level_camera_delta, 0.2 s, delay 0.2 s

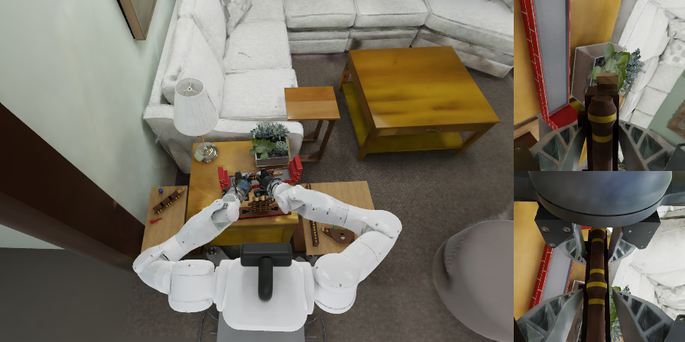R 3 1094 589, -42 64 64, -27 -77 58, 36. L -46 1127 609, 30 52 80, -27 -76 59, 24. Camera 1389, -1 87 50, 100 1 0

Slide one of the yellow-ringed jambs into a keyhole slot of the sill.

R498501500500499500464 L500500500500500500476
